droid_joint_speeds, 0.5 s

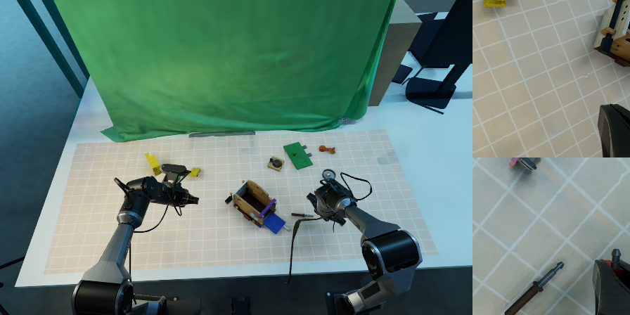R joints 15 94 -51 -16 49 73, 288 -267 58, 12 -19 -97, -74 -67 4, 6. L joints -9 76 -62 -24 60 21, 298 191 192, 30 -37 -88, -35 -90 26, 0. Camera -112 33 1027, 56 0 -83, -2 -100 -2

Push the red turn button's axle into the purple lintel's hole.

[0.09, -0.06, 0.01, 0.10, -0.03, -0.43, 1.00, 0.04, 0.35, -0.01, -0.56, -0.03, 0.48, 1.00]
